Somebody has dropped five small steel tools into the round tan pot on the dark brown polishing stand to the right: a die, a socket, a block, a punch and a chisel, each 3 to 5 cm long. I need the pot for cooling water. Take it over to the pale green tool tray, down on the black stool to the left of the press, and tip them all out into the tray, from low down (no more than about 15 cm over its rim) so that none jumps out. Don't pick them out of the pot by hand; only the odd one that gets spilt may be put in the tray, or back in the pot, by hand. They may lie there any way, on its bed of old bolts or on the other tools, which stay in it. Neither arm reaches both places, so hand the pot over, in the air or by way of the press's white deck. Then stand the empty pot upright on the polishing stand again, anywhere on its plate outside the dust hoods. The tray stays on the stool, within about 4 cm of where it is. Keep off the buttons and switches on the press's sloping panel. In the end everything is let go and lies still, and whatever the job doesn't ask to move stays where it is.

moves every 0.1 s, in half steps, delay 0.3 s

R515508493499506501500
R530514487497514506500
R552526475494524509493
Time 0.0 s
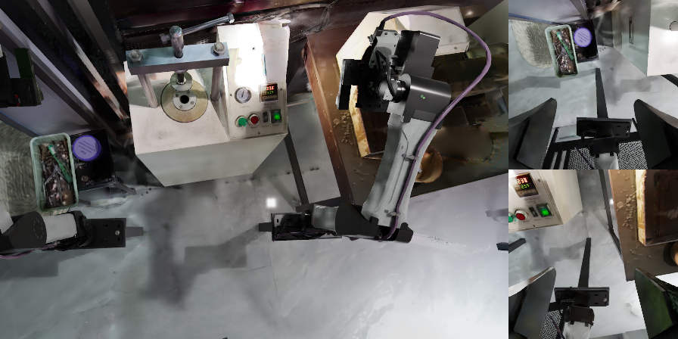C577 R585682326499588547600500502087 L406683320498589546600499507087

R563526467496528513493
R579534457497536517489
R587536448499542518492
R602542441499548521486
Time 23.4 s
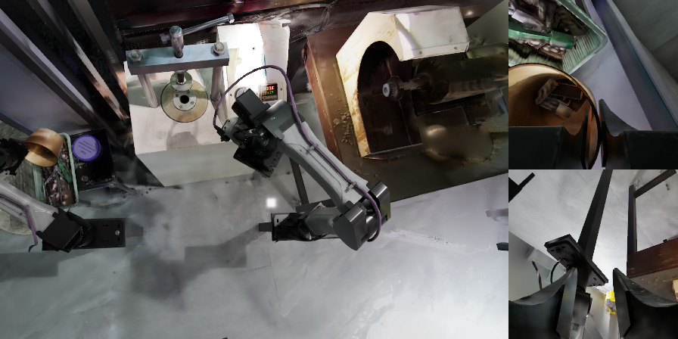C577 R539724292492598484547518587039 L350813323486595529415473546008

L525504500505498486493
L521504495503498489493
L517504494501500493493
L514504491
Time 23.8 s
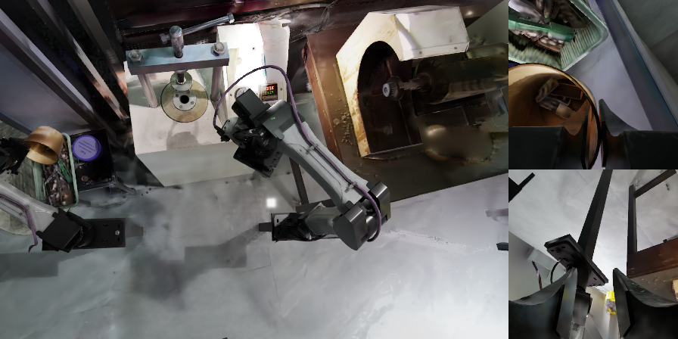C577 R539724292492598484547518587039 L352812324489594533413474543008

L510504493
L504502496
hold
hold
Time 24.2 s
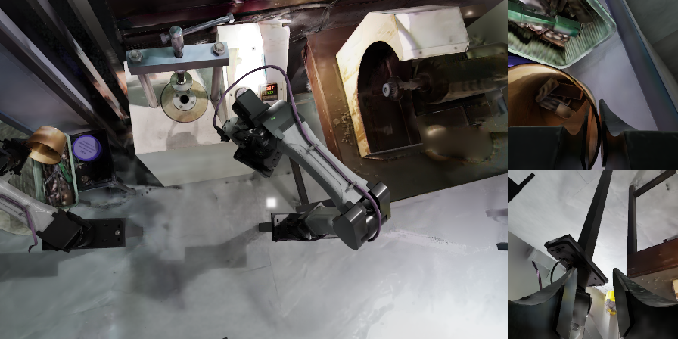C577 R539724292492598484547518587039 L354813324492594534412477542008

L500502497504500499493
L500502494510500498493
L497504492521500498493
L497504492530502498493
L494502497537502500493
L492498503540504502493
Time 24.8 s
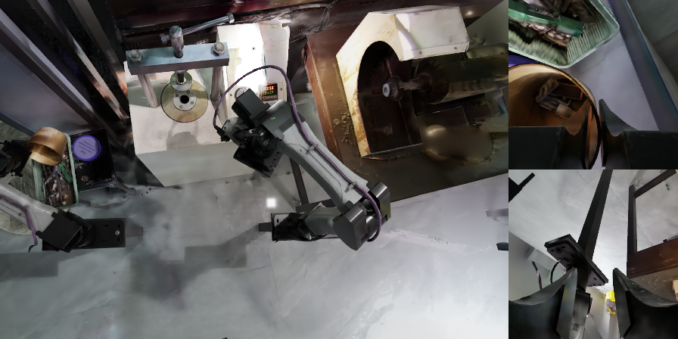C577 R539724292492598484547518587039 L354814322494593537411478540008

L492492511540508505493
L492488514538508507493
L492484517538510507493
L493484516535508507493
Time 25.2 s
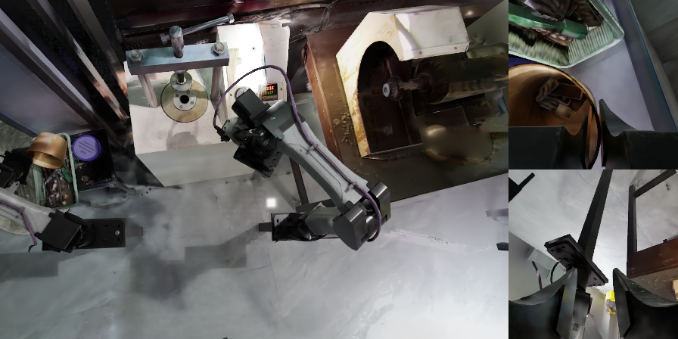C577 R539724292492598484547518587039 L354816319495588548408477533008

L493484513534508505493
L490484513534508505493
L487482513535508507493
L485482513535508507493
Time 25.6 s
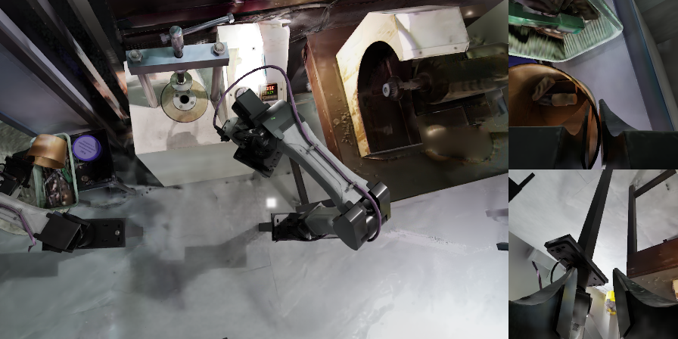C577 R539724292492598484547518587039 L354817318497579561408474529008

L483480512535508509493
L483478512535508509493
L486476509534508508493
L487476507535508507493
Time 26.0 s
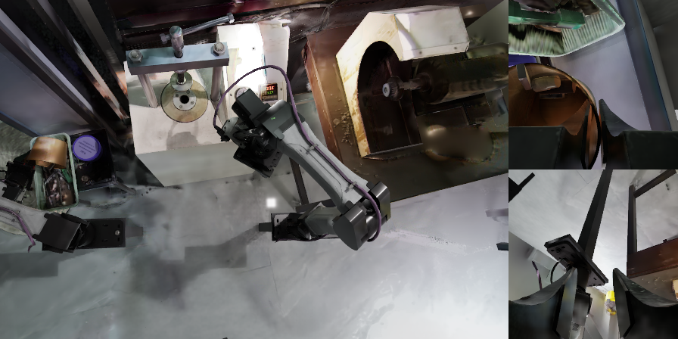C577 R539724292492598484547518587039 L354818317498571570407473525008

L489476506535508507493
L490476504535506507493
L492476503533506507493
L492476503531506505493
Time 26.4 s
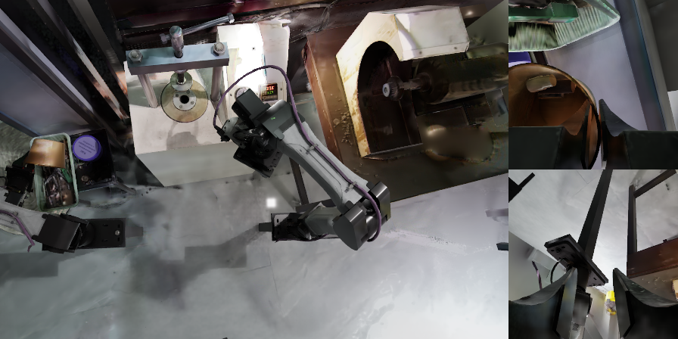C577 R539724292492598484547518587039 L353817316498561579407470521008

L492478503526506505493
L492482503521504504493
L493488504513502504493
L494494506509502503493
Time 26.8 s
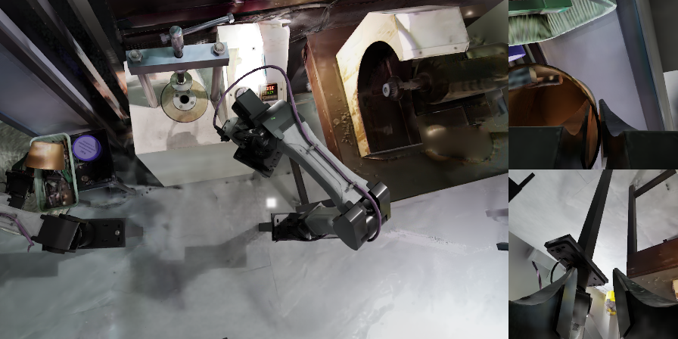C577 R539724292492598484547518587039 L353816315499550587407467518008

L493496504504502504493
L493498504
L494500503
hold
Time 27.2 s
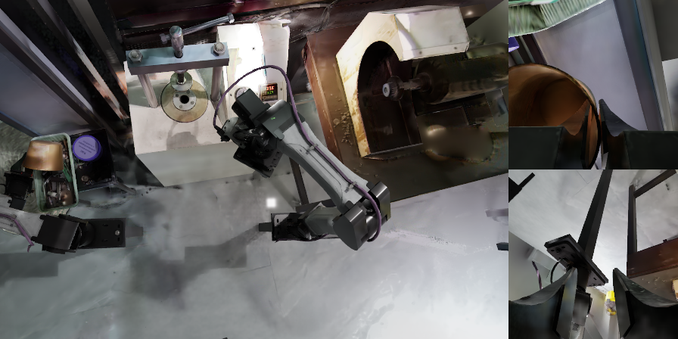C577 R539724292492598484547518587039 L353814315500545589407466517008

hold
hold
hold
hold
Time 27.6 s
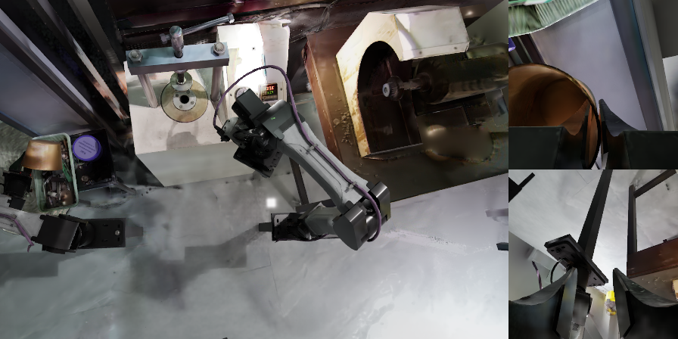C577 R539724292492598484547518587039 L352814316499545590408465517008

L501502504493500502493
L502502510484500502493
L503502514472500503493
L502500518460500506493
L499492527446500509493
L493492527437500514493
L495488520424500515493
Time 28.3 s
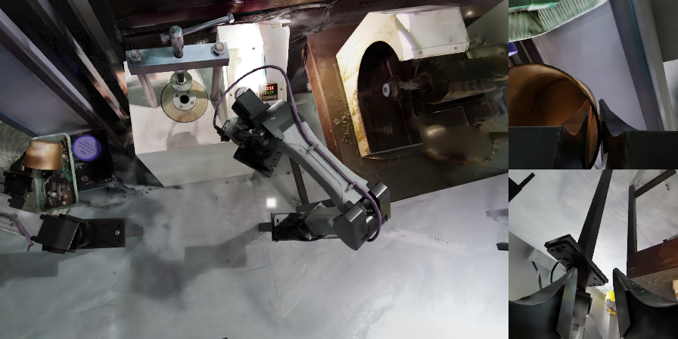C577 R539724292492598484547518587039 L353815317500551586408466519008

L503490511414500514493
L515478496407502515493
L527466478403504514493
L543448458401506515493
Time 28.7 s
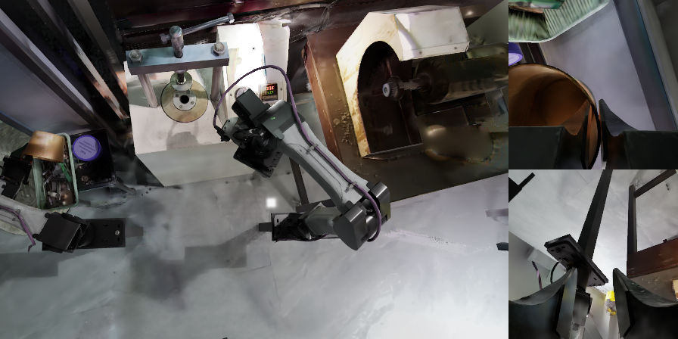C577 R539724292492598484547518587039 L354812323498572569411468531008

L554434441398510516493
L573420425401516515493
L585408413405522517493
L593400404413532521493
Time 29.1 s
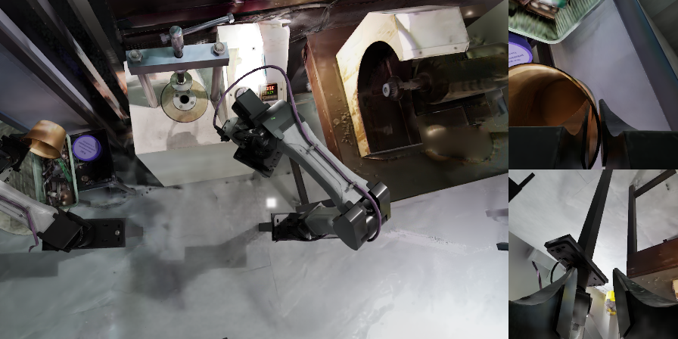C577 R539724292492598484547518587039 L358802328493592539417473548008

L602396398420538525493
L605400398428548531493
L602400398435554535493
L596406404447562537493
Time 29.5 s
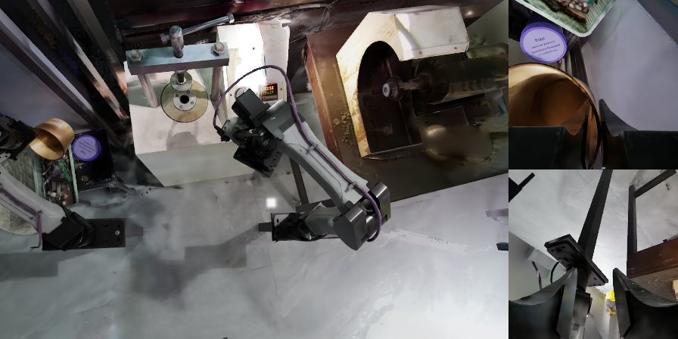C577 R539724292492598484547518587039 L371786326486598511428483567008

L591408410455568543493
L585410415462572544493
L580408421465574547493
L573408425470572549493
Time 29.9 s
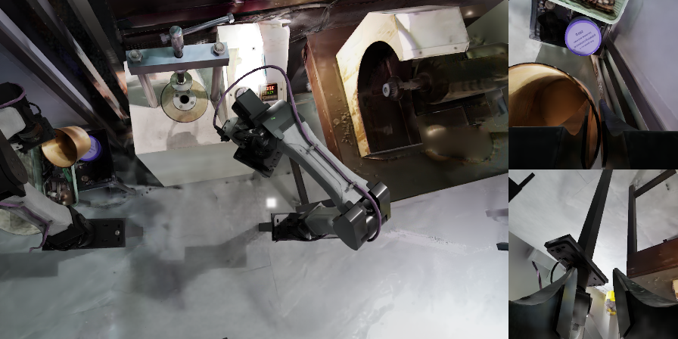C577 R539724292492598484547518587039 L388773321476597501450486586008

L568410424471572550493
L565416421472572551493
L558422420475572554493
L553430420479572553493
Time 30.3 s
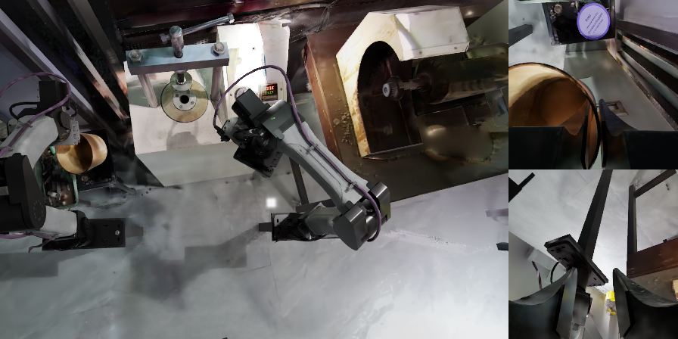C577 R539724292492598484547518587039 L409758318461591511495486599008

L550432426485572553493
L549438430492574551493
L547442434498574548493
L546448441505574544493
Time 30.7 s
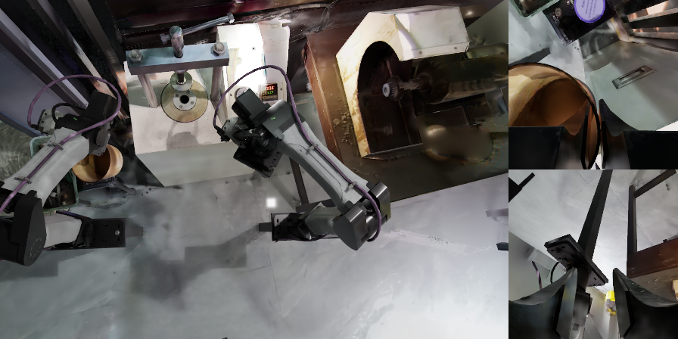C577 R539724292492598484547518587039 L428749311456586525537492593008

L546454444509574539493
L547460448512576537493
L547464451515576537493
L549466455517578534493
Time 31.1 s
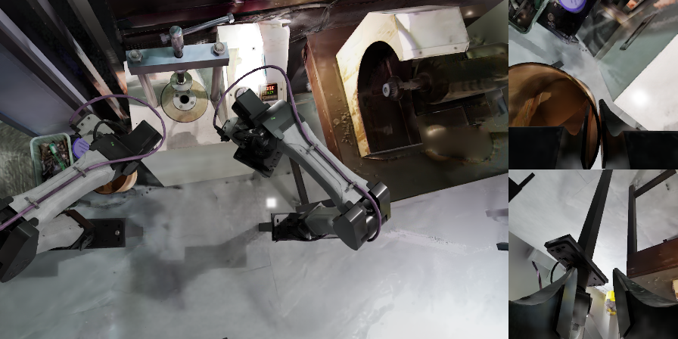C577 R539724292492598484547518587039 L446745301462582543572497569008

L550468460519578532493
L555470464523578528493
L565472468524580524493
L572478466526580519493
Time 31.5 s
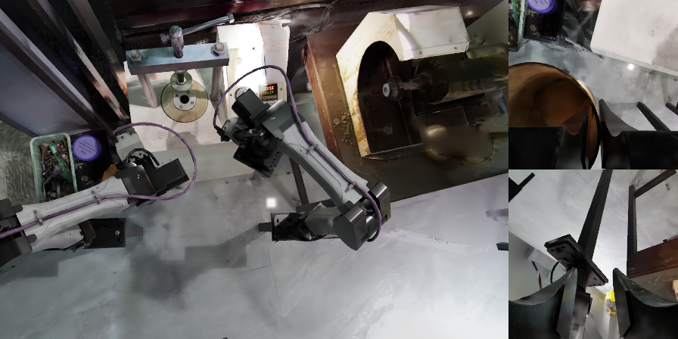C577 R539724292492598484547518587039 L461743290479579557595502533008

L576482465526580517493
R484502502 L579488459526580514493
R470502505501496501500 L580492458526580511493
R445504511501492501500 L587494459526578508493
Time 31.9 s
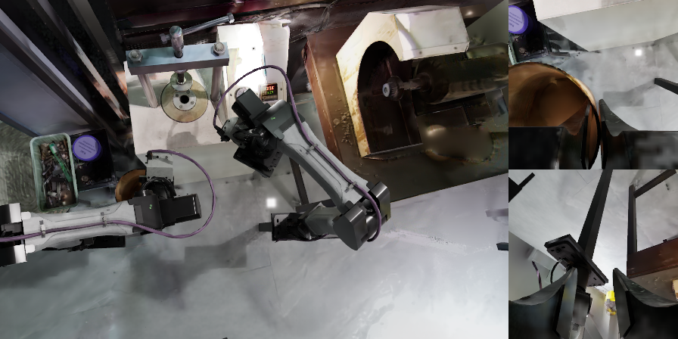C577 R539724292492598484547518587039 L473743281499578563600505496008

R425504517503488503500 L594498463524574507493
R405504511504488504500 L596500470521564507493
R395506504504488504500 L600496475518558504493
R390506496504488504500 L600484483517548500493
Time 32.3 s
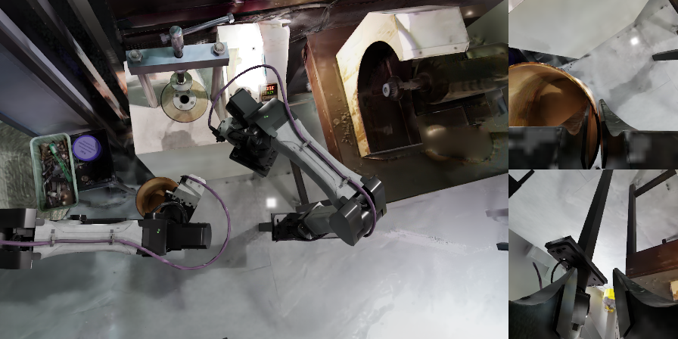C577 R535725292494598482544518588039 L487744271523575562589509456008

R388506492503490506500 L603474489515540493493
R404506484503494506500 L591470499515528493493
R416504480503498506500 L578472506514520494493
R437500473503500506500 L552472509514512494493
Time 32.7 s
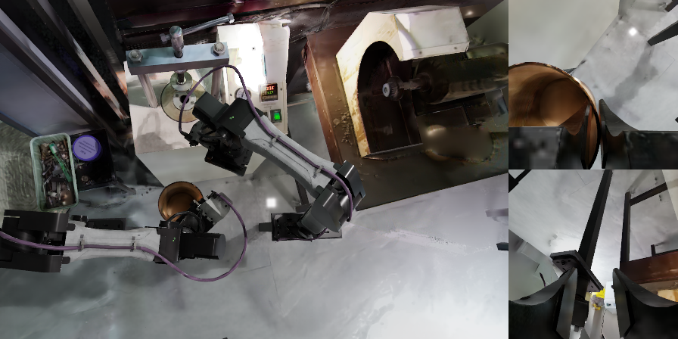C577 R518726292497598482534518592039 L502748265537575554572513432008

R449500470503504506500 L530472512514506494493
R466500478501504504500 L514474514513502496493
R473500490501506504500 L510474515513500496493
R477500497500506506500 L510474515513500496493
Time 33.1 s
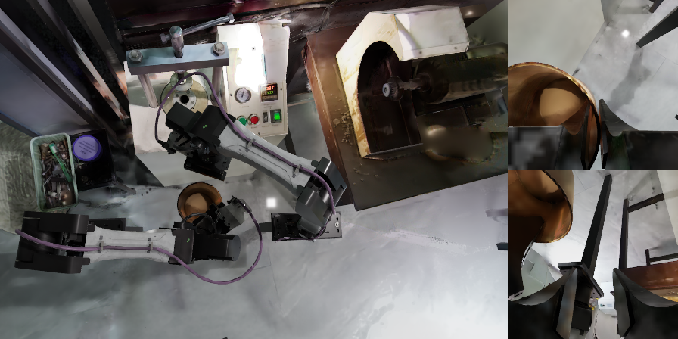C577 R510727289497598483530517594039 L510748263542575551566513426008

R480500500500504506500 L509474514513500496493
R480500500502504507500 L509476514513498496493
R480500500502502507500 L506478517513496496493
R482500499 L503482514510496496493
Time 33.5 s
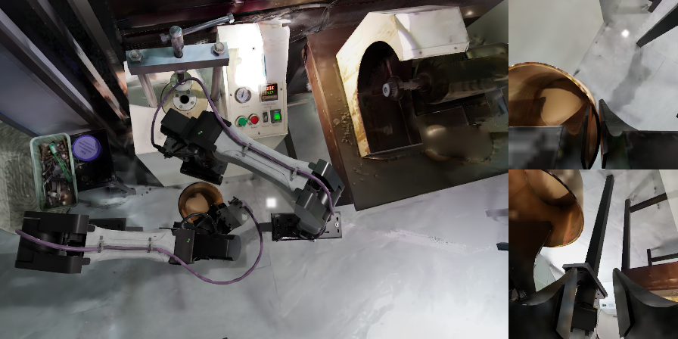C577 R508727287498598483531517594039 L510748263543575550565513425008

R486500497 L500488508506498497493
R490500496 L499492504
R494500497 L500494500
L500494500
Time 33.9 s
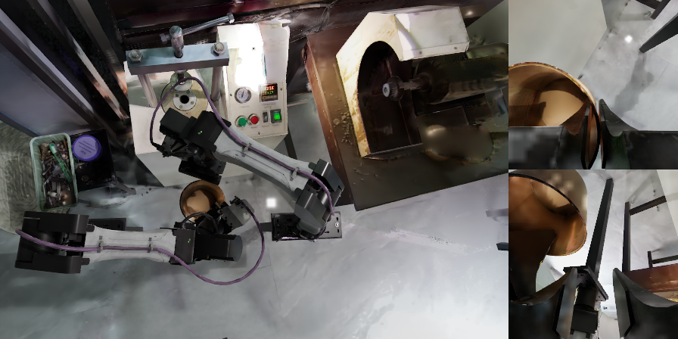C577 R507727287496599484532517593039 L511746265544572554565516426008

L501494499
L500496497
L500496497
hold
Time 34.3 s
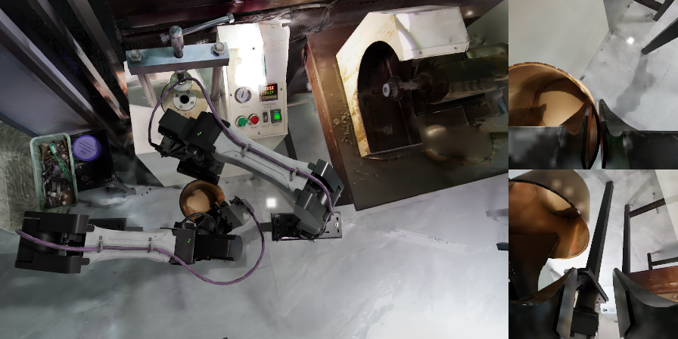C577 R506727287495599484532517593039 L511746266543571555566517427008

hold
hold
hold
hold
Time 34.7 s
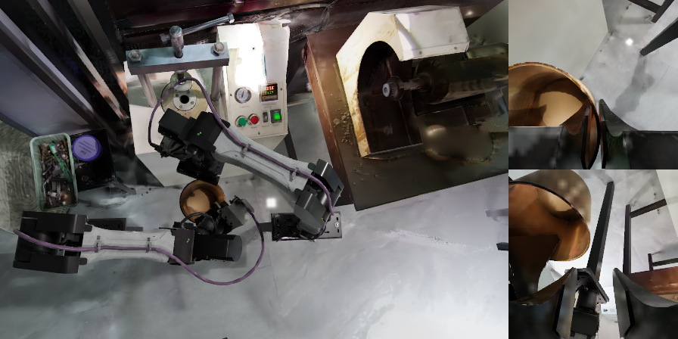C577 R506727287494598484532517593039 L511745266544571555566516426008

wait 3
R497510494
R494520489501500501500
R491540483
R494562477501502501500
R497574480
R494576486
R490562493501504504500
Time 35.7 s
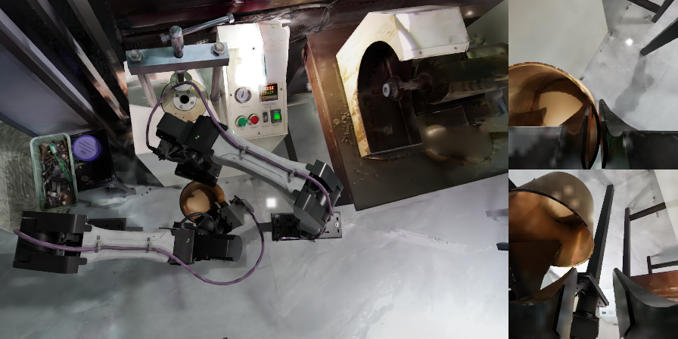C577 R505730286494598484530517594039 L511745266544571555566516426008

R490554496
R494536497
R499526496
R503516494500502500486
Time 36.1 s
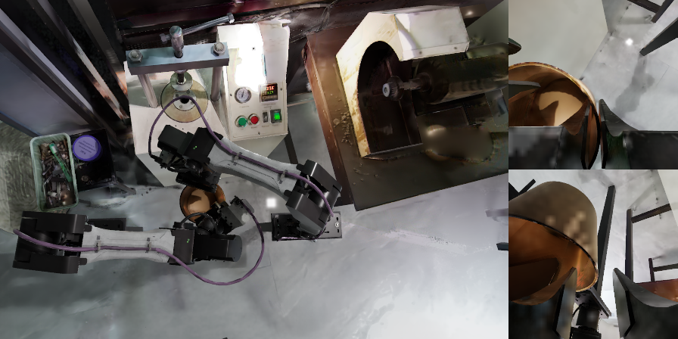C577 R504740283493598484531517594039 L511745266544571555566516426008

R507514493500502497486
R510514493499502496490
R511512491
R510510496
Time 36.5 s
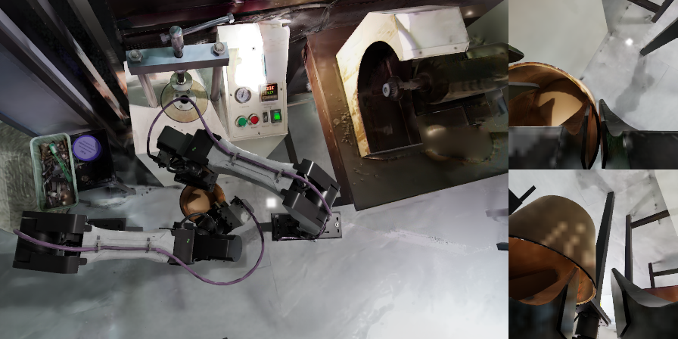C577 R502742284491598485530517594030 L511745266544571555566516426008

R506506497
R503502500500502500476
R501502499500500500475
R501500499500500500488
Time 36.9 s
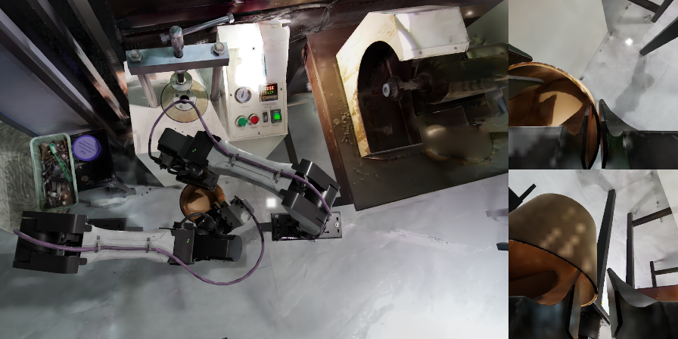C577 R504743283493598484531517593025 L511745265544571555566516426008

R501500501501500499494
R501500501501500499494
R501500501501500499494
hold
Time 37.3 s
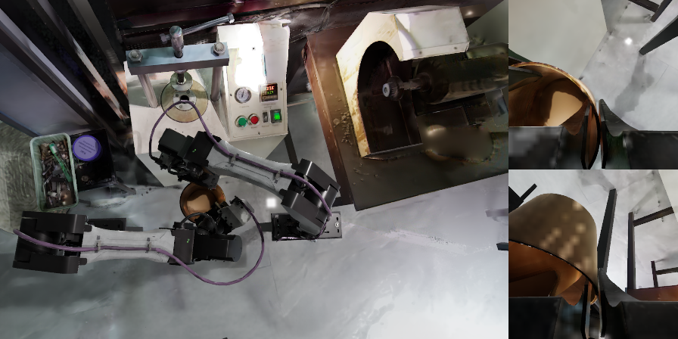C577 R504744282493598484532518593007 L512745265544571554566516426008

hold
hold
hold
L499500501501498501532
L499500501501498501532
L499500501501498501526
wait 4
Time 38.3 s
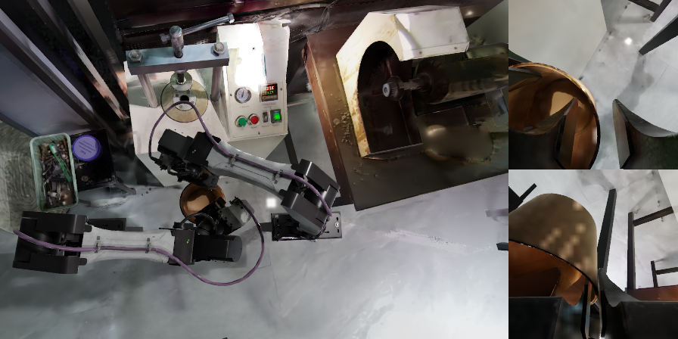C577 R504744282493598484532517593007 L512745265545571554565516426039

L496486496
R501502501 L491472489
R501504501 L477446478
R503508503 L461422471
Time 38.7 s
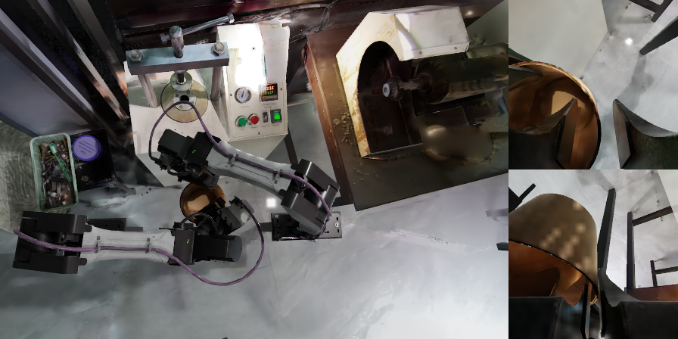C577 R504744282493599485532517593007 L511745265544571555566516427040

R518508507500506500494 L429412473500496494500
R533510509500512500494 L399416480500492497500
R558504518499520501494 L363442509503478503506
R574488530503530506494 L336472536504464510506
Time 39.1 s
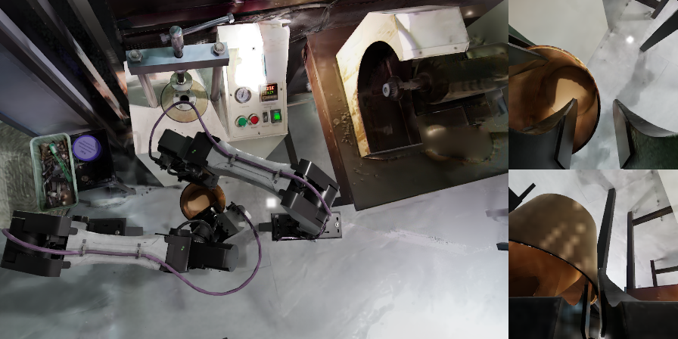C577 R504744282494599484532517593007 L508738261545571554565516426040

R598468540504540510494 L320502573506444514511
R614458544507548513494 L317514596507432515508
R633460541507554510494 L322514611506422514513
R646464536504558507494 L323512621507416513509
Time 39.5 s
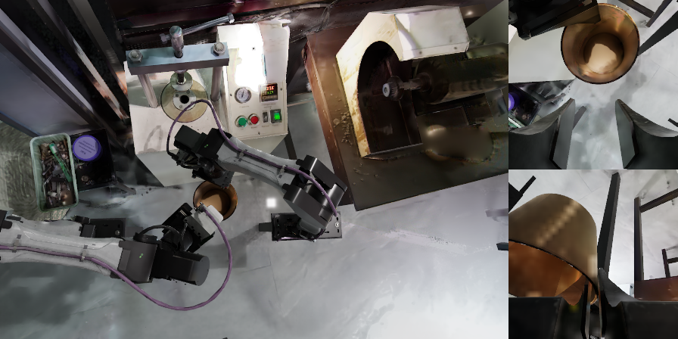C577 R518747285497598482546517587007 L489725261543569559574511434048

R652468522504560504494 L325510617506416511513
R657472511501560501494 L326510610506420511509
R658474495499560501494 L339510597504428513512
R657478488499560501494 L355508585503438514507
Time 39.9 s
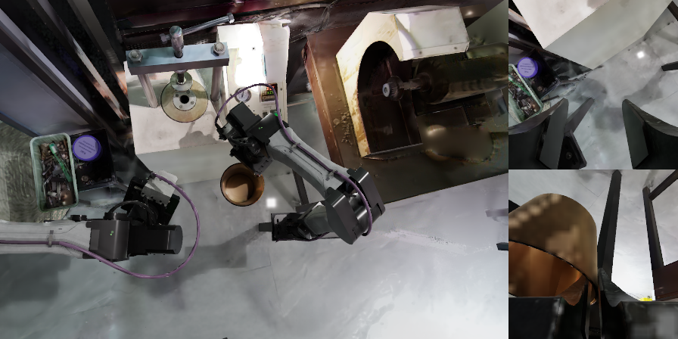C577 R541742293487599489574517565007 L464725280513568572595512472064

R655482478499558501494 L391510564502456516507
R651484471499556501494 L420510551499472513500
R651484465499554501494 L462510530500490508500
R651486465500552500494 L487508516
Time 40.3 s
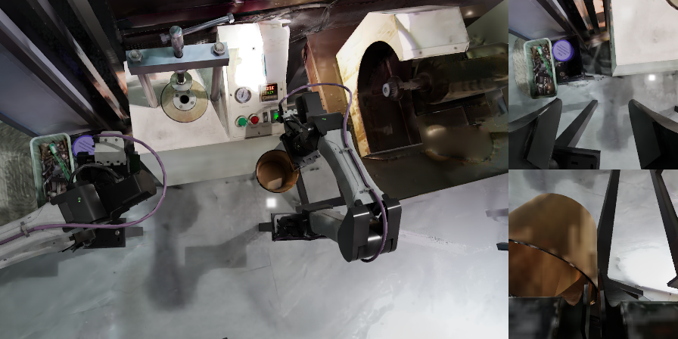C577 R564740296484599495593517532007 L442725294482566573598513512076

R654484465500550500494 L502510507499506501500
R659484474500548500494 L501510504
R665484477503546500494 L501510501
R667484472504546499494 L503512500
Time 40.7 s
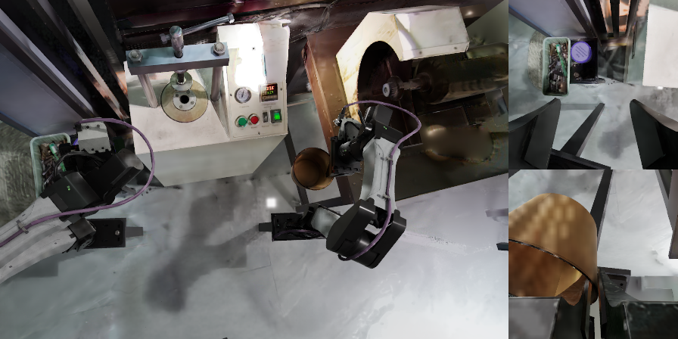C577 R594739291482598501597518486007 L434725299472565571596517522078

R664488472503544497494 L503510500
R661490472501544499494 L504506501
R650500478501538499494 L503504500
R640506483500534500494
